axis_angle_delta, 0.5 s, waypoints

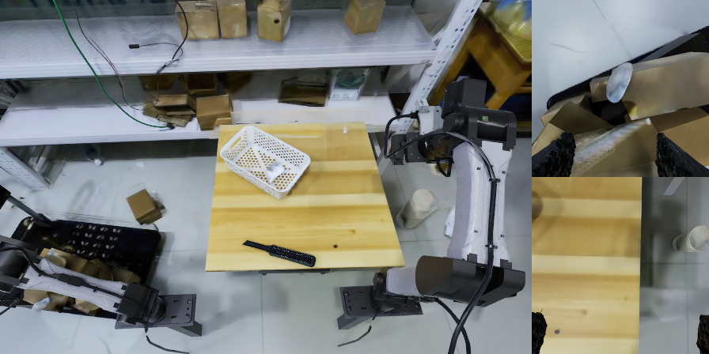R 277 -363 311, 47 -2 -88, -3 -100 1, 94. L 76 769 -37, -15 14 -98, 56 83 3, 52. Camera -146 0 876, 55 -1 -83, -4 -100 -2

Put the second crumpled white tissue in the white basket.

right position: 0.0 0.0 0.0
left position: -0.7 1.7 -9.7; rotation: -0.57 -0.58 -0.58 21.0; gripper: 5.2
